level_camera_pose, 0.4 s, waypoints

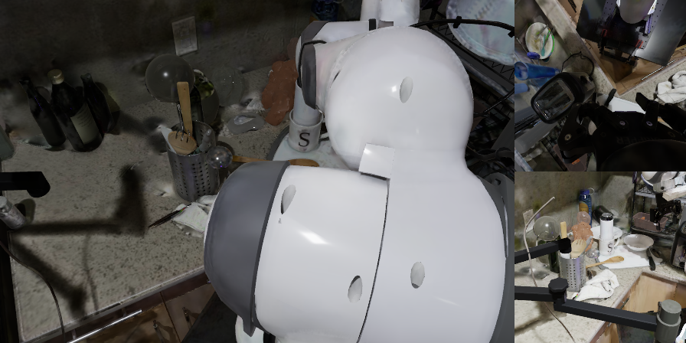R 237 610 537, 13 97 -19, -98 16 14, 88. Camera 874, 0 76 65, 100 0 0
R559652384513597481402516514088

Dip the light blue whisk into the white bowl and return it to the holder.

R514645403502597523411512456088
